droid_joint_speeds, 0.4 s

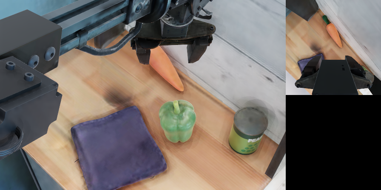R joints 14 28 -7 13 58 -44, 406 124 115, 14 20 -97, 79 -61 -1, 50. Camera 123 -142 549, 40 44 -81, 74 -67 0

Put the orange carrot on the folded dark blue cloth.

[0.03, 0.09, -0.13, -0.01, 0.05, 0.07, 0.00]
